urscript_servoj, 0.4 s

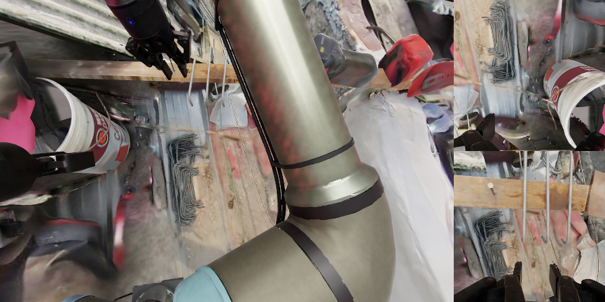R joints 109 -64 41 -62 -104 -147, 565 63 531, -2 -26 -96, -20 -94 26, 36. L joints 73 -126 112 -102 -81 -15, 374 278 517, 46 3 -89, -1 100 2, 88. Camera 209 10 887, 38 -10 -92, -12 -99 6
servoj([1.9108, -1.1092, 0.7168, -1.0798, -1.8114, -2.5711]) # right
rq_move(149) # right
servoj([1.2740, -2.1972, 1.9493, -1.7884, -1.4169, -0.2561]) # left
rq_move(0) # left

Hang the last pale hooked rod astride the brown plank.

halt
